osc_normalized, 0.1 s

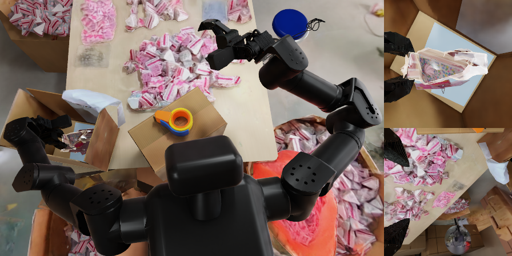R 546 -81 589, 56 55 -61, 64 19 75, 95. L 408 592 159, 1 -5 -100, -98 -20 0, 30. Camera 3 27 1342, 30 -4 -95, -15 -99 0

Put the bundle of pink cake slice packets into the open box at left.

[0.000, 0.000, 0.000, 0.000, 0.000, 0.000, -0.99, 0.001, 0.000, -0.009, 0.000, 0.000, 0.000, 1.00]
